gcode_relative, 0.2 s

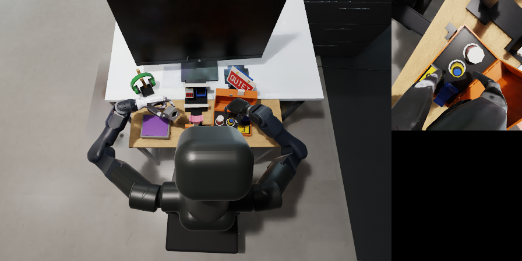R 386 -142 127, -10 11 -99, 80 60 -1, 52, tips 17 85 173, 17 150 187, 0 92 117, -19 97 119, -36 103 117. L 376 150 219, -60 -78 -17, 79 -61 -3, 45, tips -4 88 165, -3 150 177, 10 97 113, 24 100 112, 41 104 109. Camera -16 19 1138, 31 1 -95, 0 -100 -1

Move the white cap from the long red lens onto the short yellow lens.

T1 G91 G1 X1.6 Y14.8 Z6.1 A-1.4 B-2.6 C6.8 S58.3
T2 G91 G1 X0.0 Y0.0 Z0.0 A0.0 B0.0 C0.0 S0.0
